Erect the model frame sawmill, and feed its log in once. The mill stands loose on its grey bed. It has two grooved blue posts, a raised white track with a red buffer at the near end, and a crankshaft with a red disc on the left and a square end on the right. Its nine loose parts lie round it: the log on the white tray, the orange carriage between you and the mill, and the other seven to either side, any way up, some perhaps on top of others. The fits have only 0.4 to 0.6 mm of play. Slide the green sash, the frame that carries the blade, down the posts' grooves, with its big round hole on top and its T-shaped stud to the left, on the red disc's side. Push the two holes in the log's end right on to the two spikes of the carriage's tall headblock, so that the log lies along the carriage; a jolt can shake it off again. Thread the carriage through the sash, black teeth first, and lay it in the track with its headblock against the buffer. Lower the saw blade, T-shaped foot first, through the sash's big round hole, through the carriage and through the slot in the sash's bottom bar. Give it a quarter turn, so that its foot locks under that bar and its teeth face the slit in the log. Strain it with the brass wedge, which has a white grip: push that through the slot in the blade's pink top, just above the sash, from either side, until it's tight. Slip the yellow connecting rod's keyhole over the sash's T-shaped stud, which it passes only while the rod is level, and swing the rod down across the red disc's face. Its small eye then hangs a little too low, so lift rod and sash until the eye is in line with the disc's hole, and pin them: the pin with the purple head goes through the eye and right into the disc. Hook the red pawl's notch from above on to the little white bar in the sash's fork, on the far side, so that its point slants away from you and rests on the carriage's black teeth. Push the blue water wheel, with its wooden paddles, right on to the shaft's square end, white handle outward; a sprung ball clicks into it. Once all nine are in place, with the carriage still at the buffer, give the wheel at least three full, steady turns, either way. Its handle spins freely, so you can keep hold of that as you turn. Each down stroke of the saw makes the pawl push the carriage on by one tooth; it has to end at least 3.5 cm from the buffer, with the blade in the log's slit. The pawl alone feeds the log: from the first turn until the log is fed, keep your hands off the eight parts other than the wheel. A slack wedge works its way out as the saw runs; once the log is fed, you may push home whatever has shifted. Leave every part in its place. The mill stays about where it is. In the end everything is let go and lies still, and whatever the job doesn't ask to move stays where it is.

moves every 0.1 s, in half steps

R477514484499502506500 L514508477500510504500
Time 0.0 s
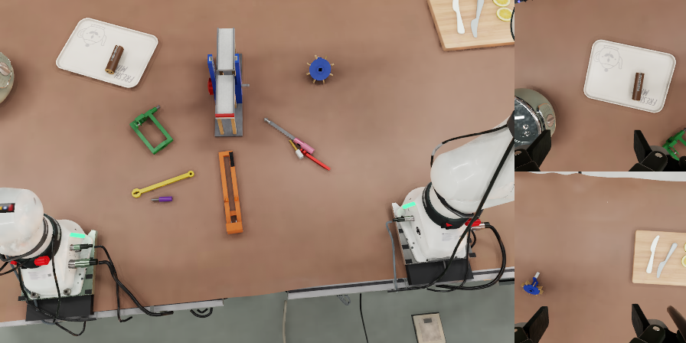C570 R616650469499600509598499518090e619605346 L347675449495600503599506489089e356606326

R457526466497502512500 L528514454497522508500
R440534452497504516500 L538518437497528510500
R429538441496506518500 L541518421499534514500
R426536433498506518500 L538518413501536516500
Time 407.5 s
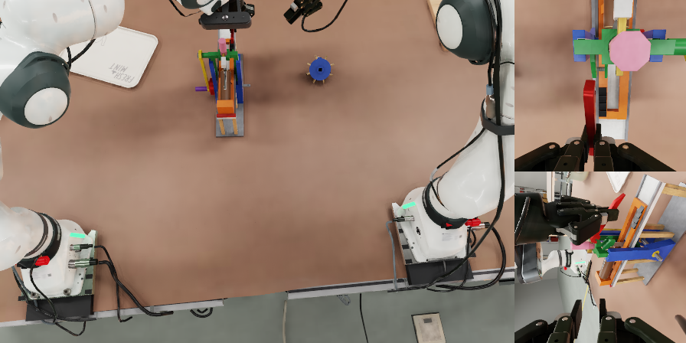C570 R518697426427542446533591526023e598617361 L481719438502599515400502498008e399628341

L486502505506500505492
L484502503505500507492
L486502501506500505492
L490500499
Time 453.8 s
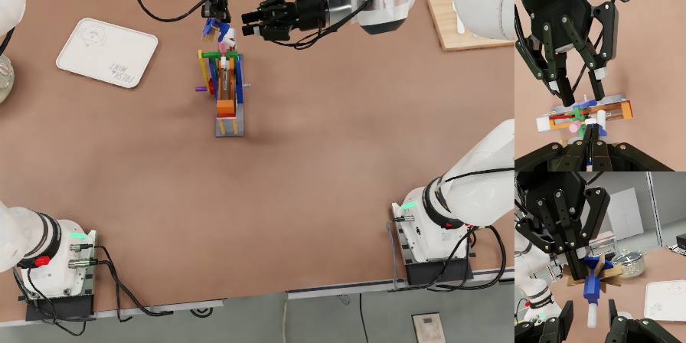C570 R490671400402516491496527596042e616599323 L481665398519598501483504402004e381604314

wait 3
R490502497502502498500
R480502496503504494500
R470504495503506492500
R460504494501510490500
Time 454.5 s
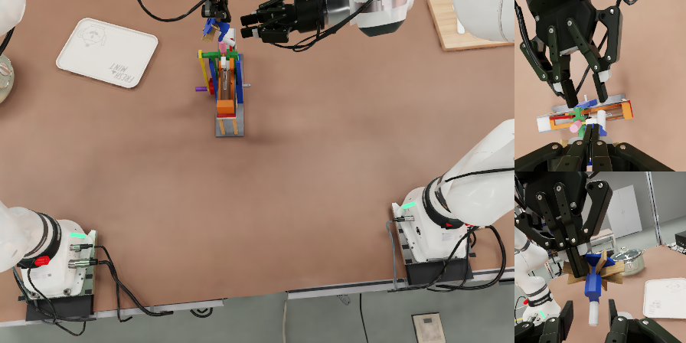C570 R489672399402518492497527596042e616599323 L482664398519598501483505402004e381604314

R458500496501508492500
R458500500501506494500
R459498504
R461500511
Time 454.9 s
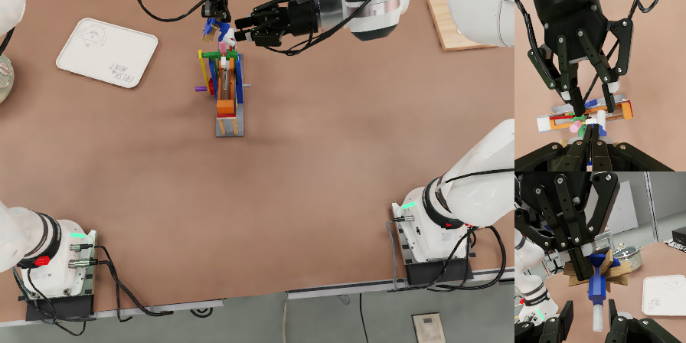C570 R486672397402521494500527596042e616599322 L482664398519598501483505402004e381604314

R461504513
R459508512
R459510512
R457512514
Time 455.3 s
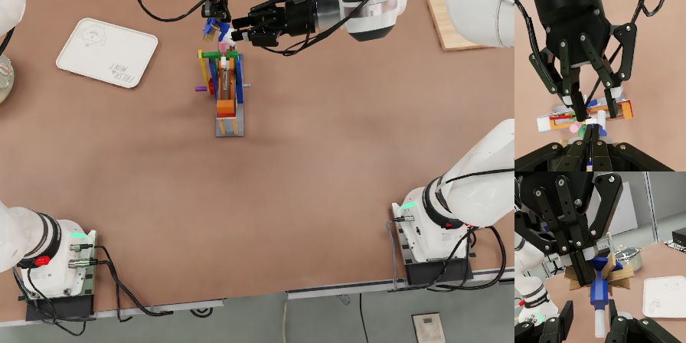C570 R484672397402521494500527596042e615599322 L482664398519598501483505402004e381604314

R455514514
R456514516
R460512517
R467512515
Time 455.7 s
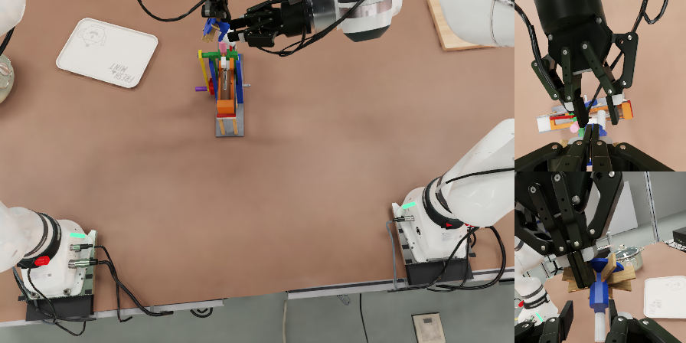C570 R482672397402521494500527596042e614599323 L482664398519598501483505402004e381604314

R471510515
R473510516
R473508514
R475508512
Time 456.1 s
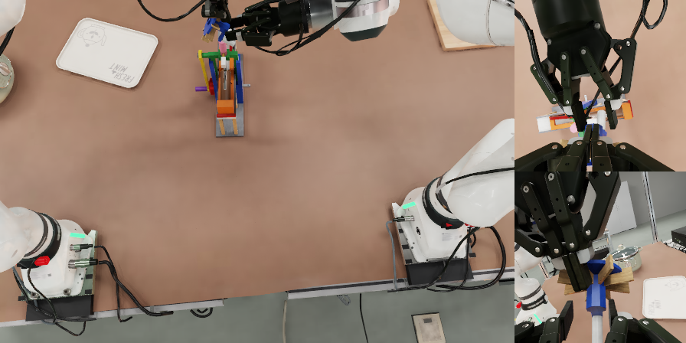C570 R480672398402521495501527596042e613600324 L482664398519598501483505402004e381604314

R479508508
R489506507
R498502504
R504498502
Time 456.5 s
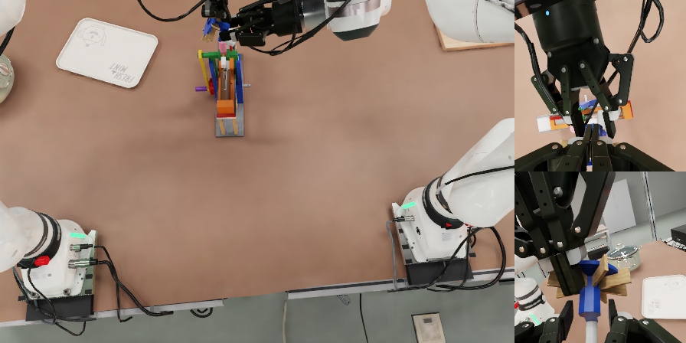C570 R478674399403522495501528596042e610600326 L482664398519598501483505402004e381604314

R506496501
R508494499
R508496499502500502460
R508496499502500502460
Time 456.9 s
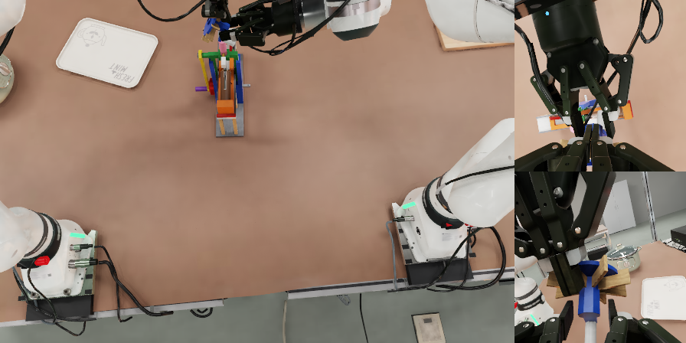C570 R478674399403522495501527596034e610600326 L482664398519598501483505402004e381604314

R508496499500500502460
R506496497500500502475
R508498497500500500478
R508498497500500500478
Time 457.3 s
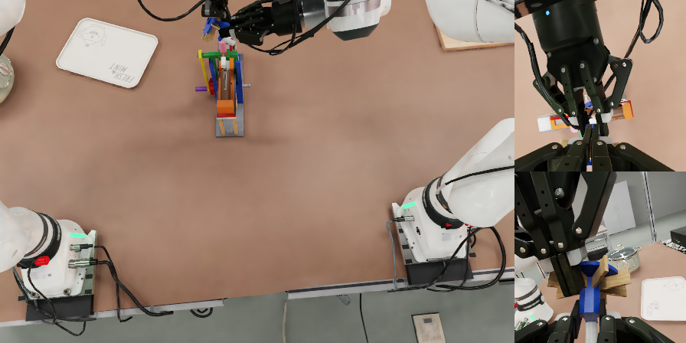C570 R478673399402521495501527596023e610600326 L482664398519598501483505402004e381604315

R506498497500500500478
R506498497
R506498497
R506500497
R504500496
hold
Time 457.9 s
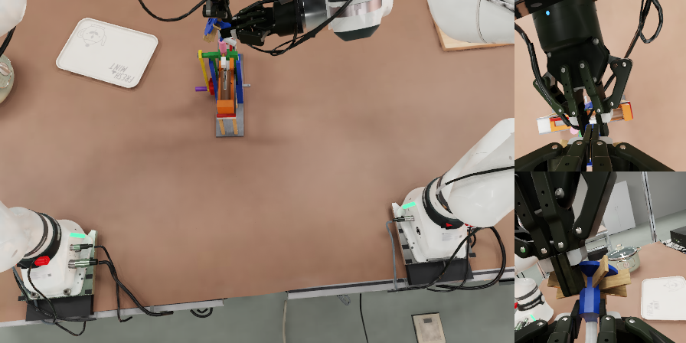C570 R478673399402521495501527596023e611600325 L482664398520598501482505402004e381604315

L496502502
L496502502
L496502502
L496502502
L496502502
L496502502
L496502502
L496502502
L496502502
L496502502
L496502502
L496502502
L496502502
L496502502
L496502502
L496502502
L496502502502500502516
L496502502502500502516
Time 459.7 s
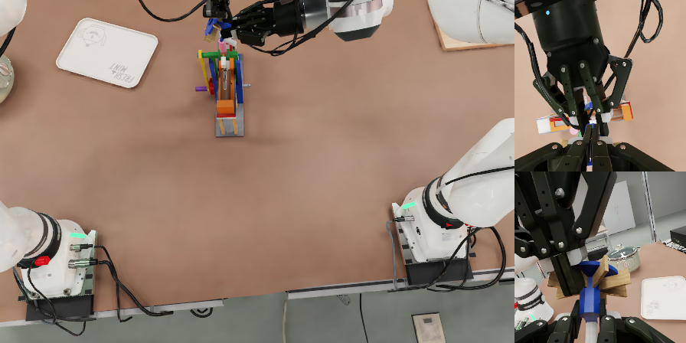C570 R478674399402521495501527596023e611600325 L482664398520598501482505402004e381604315

L496502502502500502516
hold
hold
hold
hold
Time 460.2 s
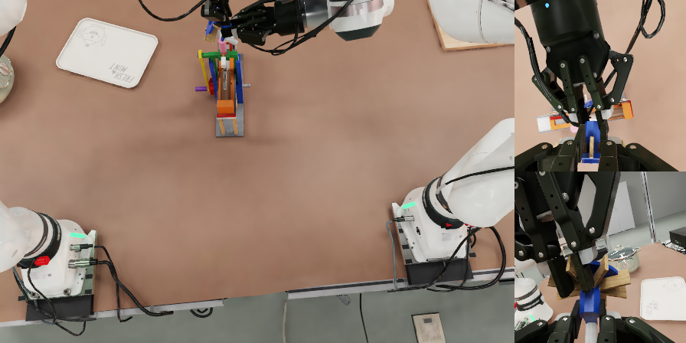C570 R479673399402521496502526596023e611600325 L482665398519598501483505402020e381604315

hold
hold
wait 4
L496468498
L490440497
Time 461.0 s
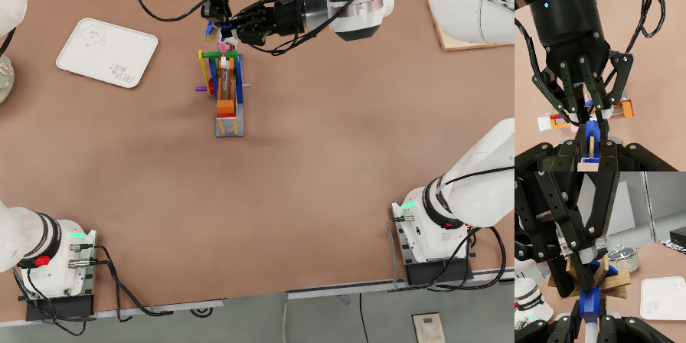C570 R479673398402521495501526596023e611600325 L481664398518598502482505402020e381604314

R498472500 L474418500498498496500
R500446504 L457406504499498492500
R511444511500502496490 L443448511497496490500
R520450518503504490490 L432496514495496490500
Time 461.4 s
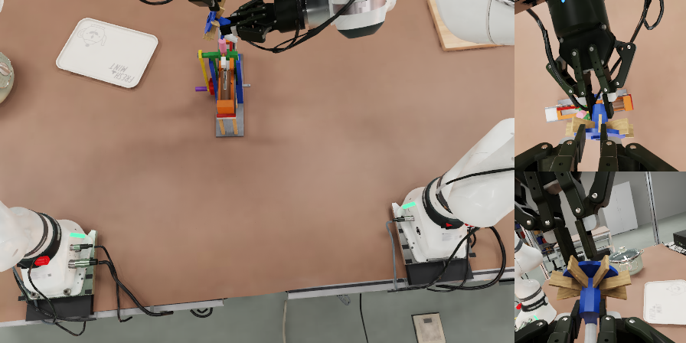C570 R479668397403521494500525597023e613600323 L475654400519598504485507401020e378603313

R526466522505504486490 L433536512493498487500
R532502525505506484490 L437566508493500485480
R538534529506506482490 L446578503493500483480
R543560532506506480490 L450580498496500482481
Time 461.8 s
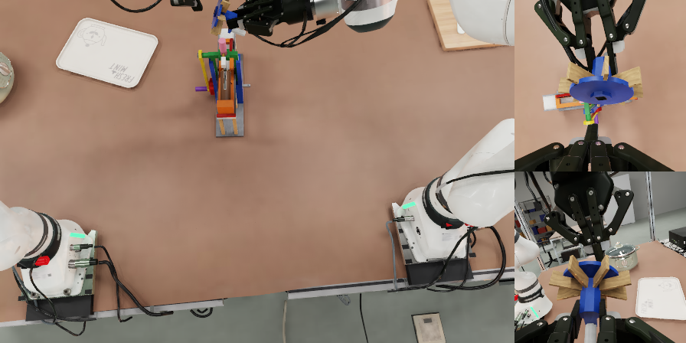C570 R484667399404528495501521598023e616599321 L465664404521598502488505401001e373601310

R545578530506506480490 L454578496496500482500
R545584532506506480490 L456576496496500482500
R545588532508506483490 L458574496496500482500
R543590534510504483490 L460574498498500482500
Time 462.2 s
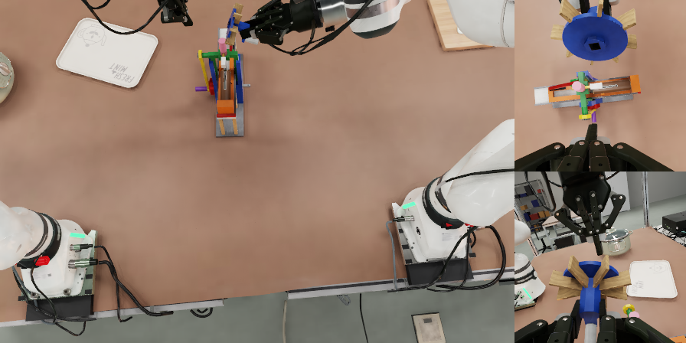C570 R490677401406535497504519598023e616599321 L459676405524597501490504401000e369600308

R541594536510502483490 L462574501498500482500
R539596538510502481490 L462574501498500482500
R537598539510502481490 L464574503498498482500
R536596541510502483490 L465574505499498484500
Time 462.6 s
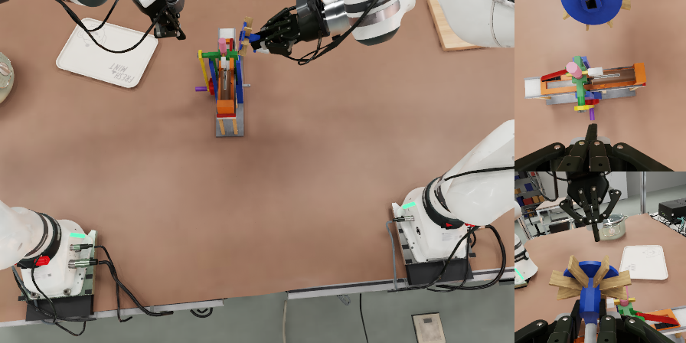C570 R496691403410543499505514599023e614600323 L451691407529596500491503400000e368600307

R537596539510500483490 L467574505499498484500
R537596539510500483490 L469576505499498484500
R537596539510500483490 L471578509499496484500
R535596539510500483490 L473580514499496484500
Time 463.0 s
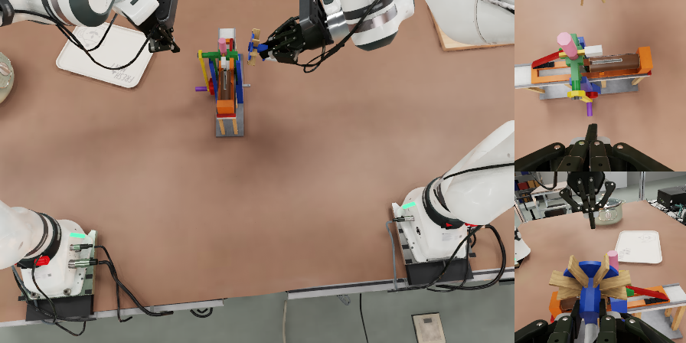C570 R502703405413549499505511599023e611600327 L445703407533595500493502400000e367600308

R535598539508500483490 L474584518499496484500
R535600539508500483490 L476588520499496484500
R537602539508498483490 L476588522499496486500
R535604539508498483490 L478590524501496486500
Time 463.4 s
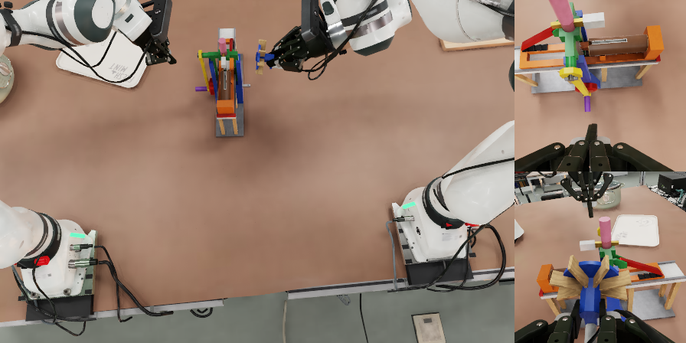C570 R507716407416555499504508600023e607602332 L440717408537593499495501400000e369601312

R535604539508498483490 L480590524501496486500
R532604541508498481490 L480590526501496486500
R526606543510498481490 L480592526501494488500
R522606544510496483490 L482592526501494488500
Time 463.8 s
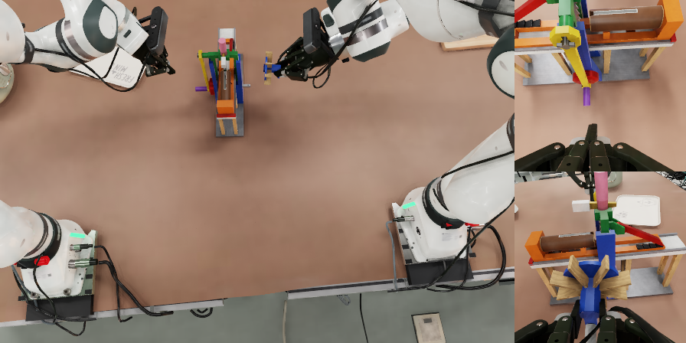C570 R512729408421561499503505600023e602604338 L436731409541591499496500400000e372604318

R518606548510496483490 L482594526501494488500
R510604549508496483490 L488596527501494488500
R506604549508498483490 L492596527501494488500
R500602548508496483490 L498596528503494488500
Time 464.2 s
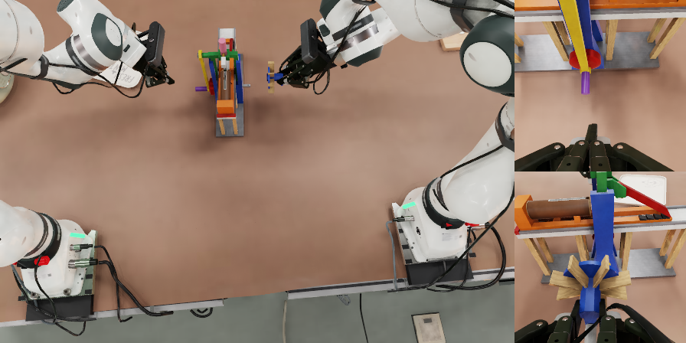C570 R514740410424565498500504600023e597608343 L433744410544590498498499400000e376607326

R490590543507498487490 L517588530503494488500
R483576539507498489490 L533576533503494488500
R477562534507500491490 L543562534503494490500
R479546530507502493490 L537542533503494490500
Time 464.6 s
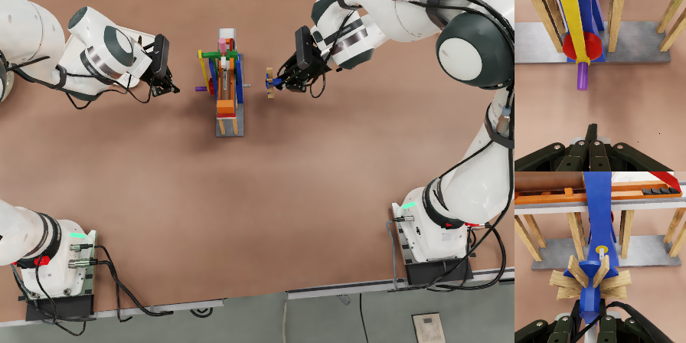C570 R513751412428569496497503600023e591612349 L435757410547588498499498400000e380613334

R477536528507502495490 L537526531505494492500
R480532526506504497490 L536516529505496492500
R480530526506504497490 L536510527505496494500
R484530527506504497490 L534508527505496494500
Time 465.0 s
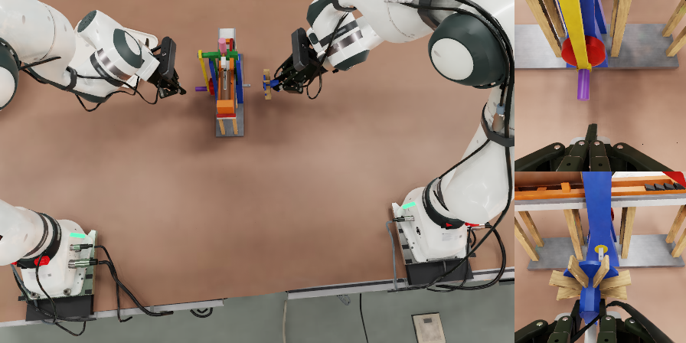C570 R512753412428569496497503600023e589614351 L439760411548588498499498400000e382616337

R486530525507504495490 L528508525505494494500
R484532525507504495490 L520506524505494494500
R482532524506504497490 L516504522505494494500
R480534524504504496490 L512502521504494496500
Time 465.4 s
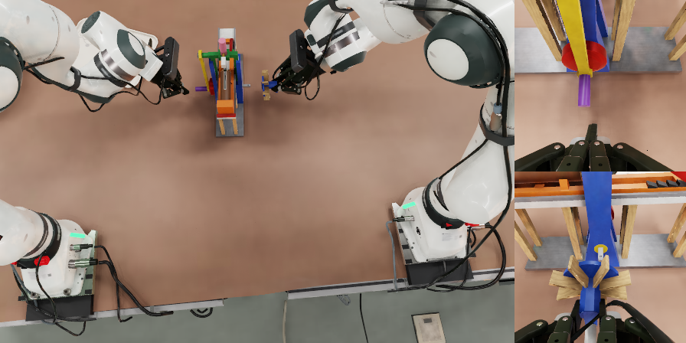C570 R510754412428569496497502600023e588615352 L441761411548588498499498400000e383617338

R480536524504504496490 L510502523504496496500
R484532525504504496490 L510502521504496496500
R486528525506504497490 L510502521504496496500
R490522523506504497490 L509502517502496496500
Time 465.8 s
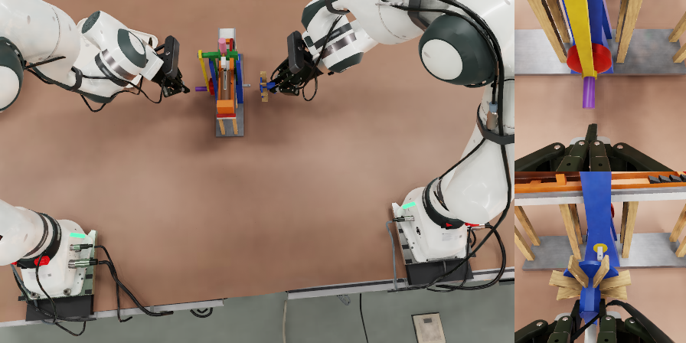C570 R509756412428569495496503600023e587616353 L442760413549587500501499400000e383617338

R492520523506504497490 L505504512
R492518523506504497490 L503502508
R492518523506504497490 L500500504
R492518519504504496490
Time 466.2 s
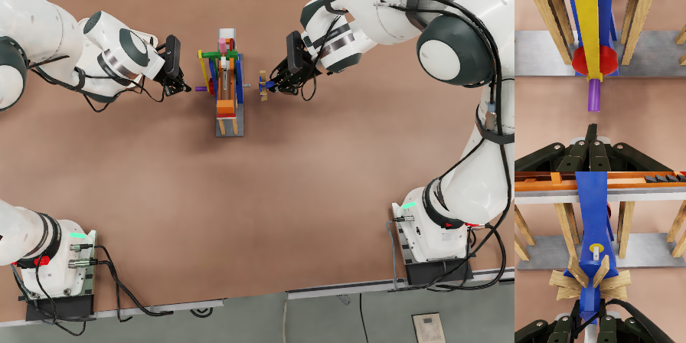C570 R508757414428570498498501600023e586617353 L443761414550587500502499400000e384618339

R495516514
R499510508 L498498498
R503504506 L498498498
R504498504 L500498496
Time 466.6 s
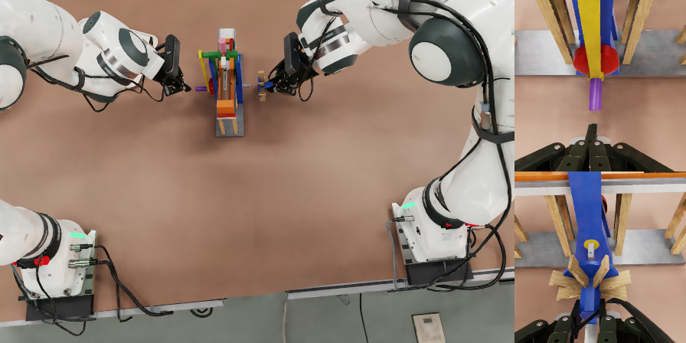C570 R508759415430571499498500600023e584619354 L443761414550587500502500400000e383618339

R504494502 L500498496
R502492498 L500498496
R500494496
R501494494
R501494494
R501494494
R501494494
R500494496
R500494496
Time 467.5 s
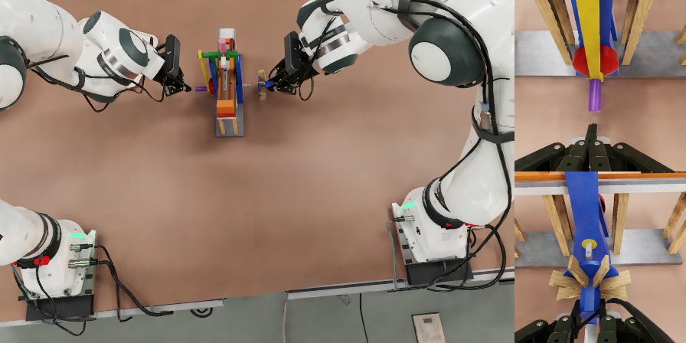C570 R508759416429571499499500600023e584619354 L443761414550587500501500400000e383618339

R500494496
R503496494
R503498494
R503500494
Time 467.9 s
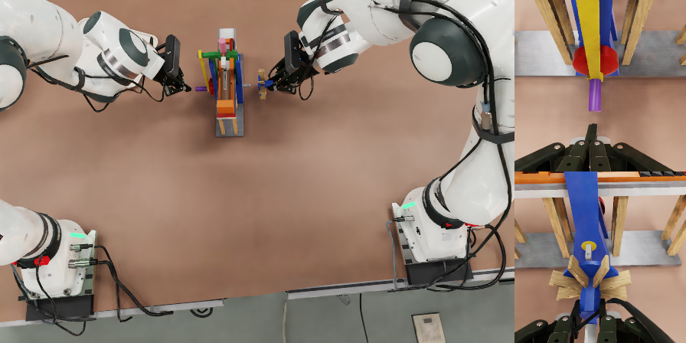C570 R508759416429571499499500600023e584618354 L443761414550587500501500400000e383618339

R503500494
R502500496
hold
hold
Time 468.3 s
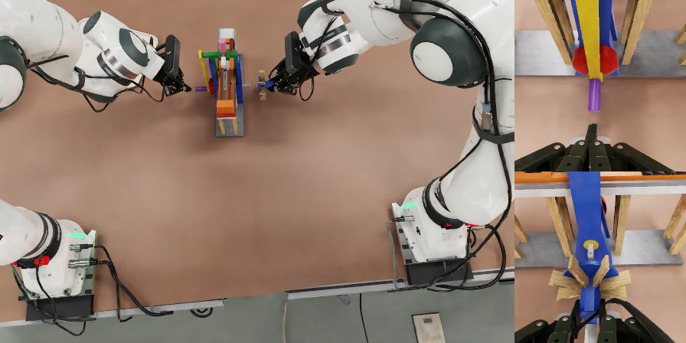C570 R508759415429571499498500600023e584618354 L443761414550587500501499400000e383618339

hold
hold
Re500500500
R500500500e500500502
R498502500e500502502
Re500502502
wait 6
